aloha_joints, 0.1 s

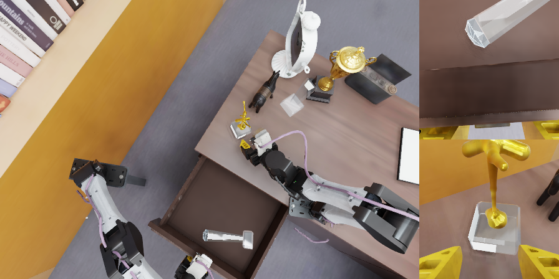R joints 62 80 16 35 18 8, 202 -123 72, 66 60 -45, 68 -74 2, 46. L joints -131 158 131 -71 -24 -107, -264 -5 -71, 39 -17 -90, -43 -90 -2, 43. Camera -20 -16 958, 22 4 -98, 16 -99 0
[-2.287, 2.758, 2.280, -1.233, -0.419, -1.864, 0.46, 1.087, 1.388, 0.283, 0.610, 0.318, 0.148, 0.49]

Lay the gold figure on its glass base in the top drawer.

[-2.287, 2.758, 2.280, -1.233, -0.419, -1.864, 0.46, 1.062, 1.659, 0.241, 1.127, 0.437, 0.111, 0.48]
